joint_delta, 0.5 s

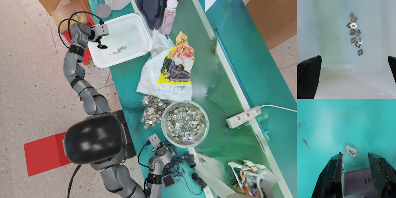R joints -40 -57 57 -30 -11 47 66, 190 -123 31, -6 17 -98, 96 27 -1, 31. L joints 51 74 70 35 -15 24 -71, 68 525 171, 43 18 -89, -2 -98 -21, 79. Camera 173 9 875, 5 17 -98, 96 -29 0

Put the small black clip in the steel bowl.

R515511512516490492480499 L500500500500500500500501
